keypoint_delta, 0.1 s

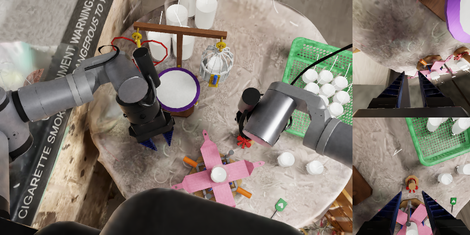R 227 801 225, 16 97 20, 78 0 -63, 57. L -42 800 182, 25 92 -31, 93 -14 34, 39. Camera 914, 0 95 32, 100 0 0

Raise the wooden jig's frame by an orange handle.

R500500500503500497496500502 L506501496510499507506499493
